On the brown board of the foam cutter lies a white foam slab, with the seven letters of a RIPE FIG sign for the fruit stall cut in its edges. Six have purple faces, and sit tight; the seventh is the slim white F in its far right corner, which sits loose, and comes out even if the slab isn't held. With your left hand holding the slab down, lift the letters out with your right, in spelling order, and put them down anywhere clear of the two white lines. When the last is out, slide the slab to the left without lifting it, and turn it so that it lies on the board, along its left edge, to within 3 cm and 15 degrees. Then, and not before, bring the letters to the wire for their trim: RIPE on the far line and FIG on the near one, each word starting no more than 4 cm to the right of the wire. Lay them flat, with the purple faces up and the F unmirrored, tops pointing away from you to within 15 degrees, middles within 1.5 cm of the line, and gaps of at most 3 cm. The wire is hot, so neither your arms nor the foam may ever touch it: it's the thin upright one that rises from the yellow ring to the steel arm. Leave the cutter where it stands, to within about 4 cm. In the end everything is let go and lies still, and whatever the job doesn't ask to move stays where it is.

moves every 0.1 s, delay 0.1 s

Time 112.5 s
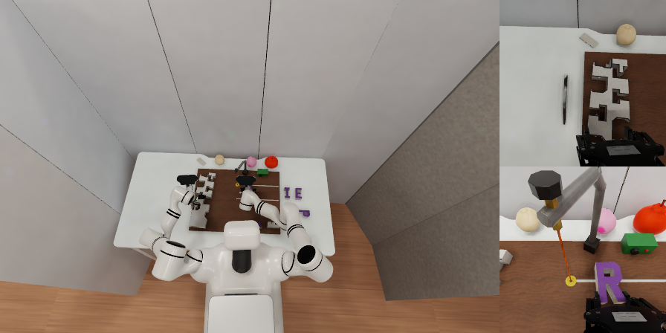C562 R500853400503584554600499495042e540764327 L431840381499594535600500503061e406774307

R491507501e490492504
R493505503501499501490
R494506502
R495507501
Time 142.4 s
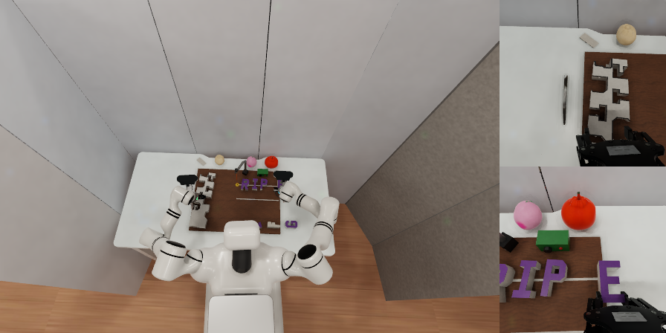C562 R545851398503590542600499494036e579753329 L431840381499594535600500503061e406774307

R484504505
R480503505500499501490
R484503503
R489505502
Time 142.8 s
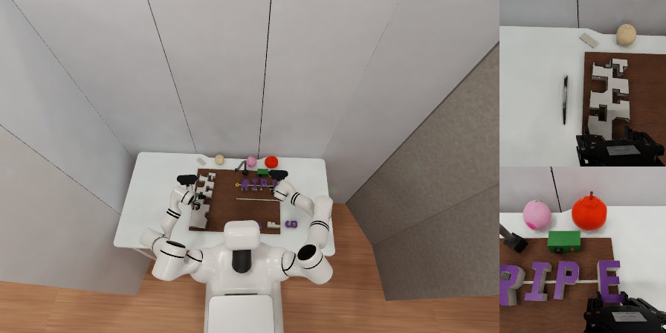C562 R540853400503590542600499494036e574754331 L431840381499594535600500503061e406774307

R492506501
R493507501
R493507501
R493507501
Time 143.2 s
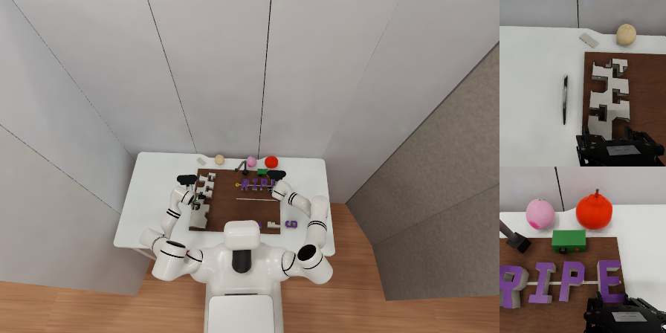C562 R538855400503591542600500494036e571756331 L431840381499594535600500503061e406774307

R493507501
R495505500e496507497
R496502499500499500514
R499502497499499500509
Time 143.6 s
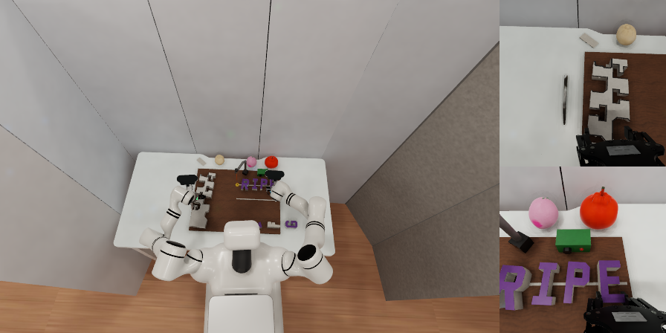C562 R536856401502590543600500495036e569757331 L431840381499594535600500503061e406774307

R499502498499499500505
hold
hold
R498500500
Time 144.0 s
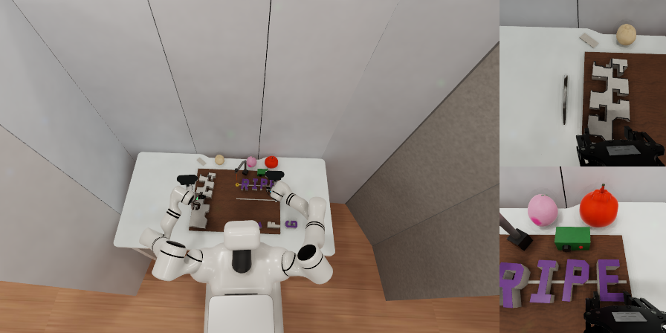C562 R536857401503591542600499495045e569758330 L431840381499594535600500503061e406774307

hold
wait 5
R500486500500499500500
R500473500500497500500
R504472498501490499500
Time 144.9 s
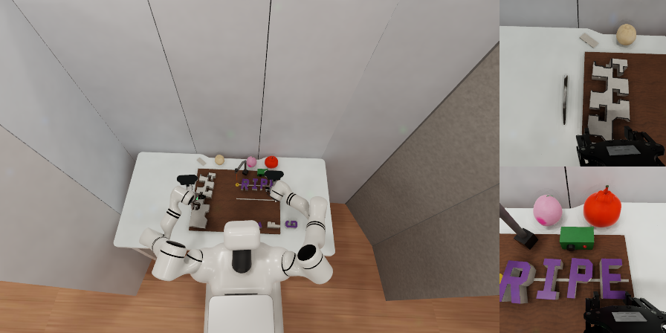C562 R534854400501591542600500497045e571756331 L431840381499594535600500503061e406774307

R508479494500484499500
R510489485499483499500
R511493481500484499500
R510498476500483499500
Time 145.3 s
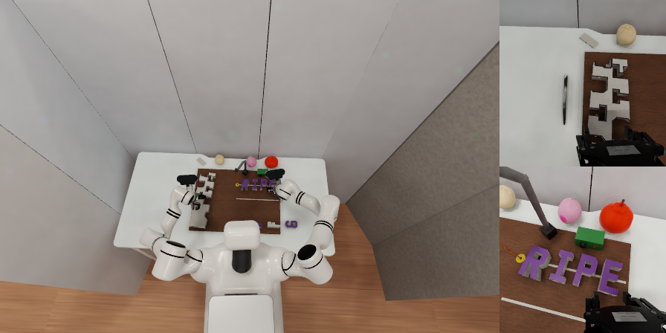C562 R535846396491591541598500522045e581750329 L431840381499594535600500503061e406774307

R511499475500483499500
R511499474499483499486
R510499475499483499486
R509499475499483500491e520489485
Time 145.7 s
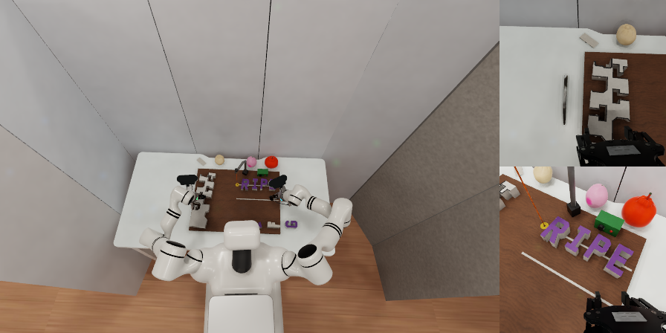C562 R536846386482591537589499545039e590746325 L431840381499594535600500503061e406774307

R509499474499483500500e518489485
R510499474499484500500
R509499474499484499500
R509499475500484499500
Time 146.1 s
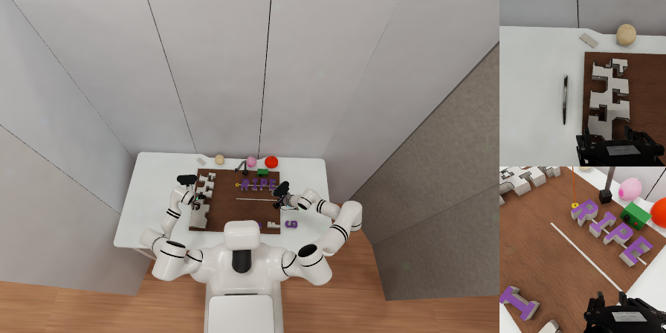C562 R539845374472592529571499571031e598741319 L431840381499594535600500503061e406774307

R508499474500483499500
R509500474499484499500
R508499475498484500500
R507499474498484500500
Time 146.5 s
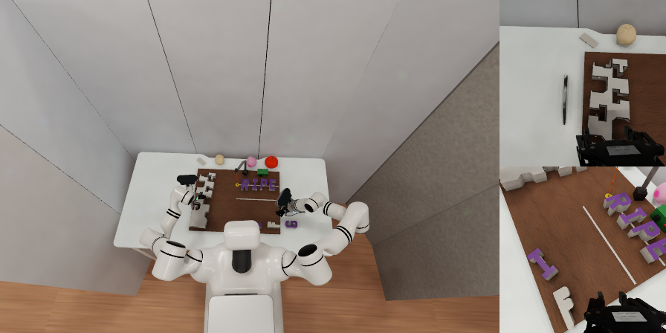C562 R540845365467592522551498586031e601736317 L431840381499594535600500503061e406774307

R509500473498485499500
R508500474499486499500
R506501478498488499500e506503489
R506501482498490499500
